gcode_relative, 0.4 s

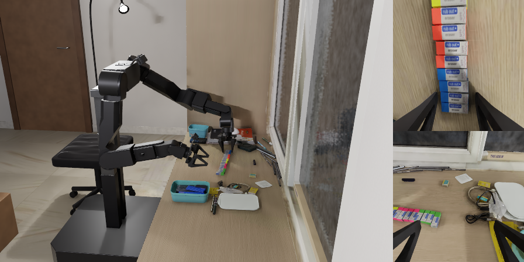R 446 -236 105, 94 -1 -34, 0 -100 3, 99. L 549 95 16, 6 -21 -98, -98 18 -10, 50. Camera 545 -1772 813, -9 94 -34, 100 9 0

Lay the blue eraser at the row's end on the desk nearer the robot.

T2 G91 G1 X0.1 Y-1.0 Z0.4 A0.0 B0.0 C0.0 S50.0
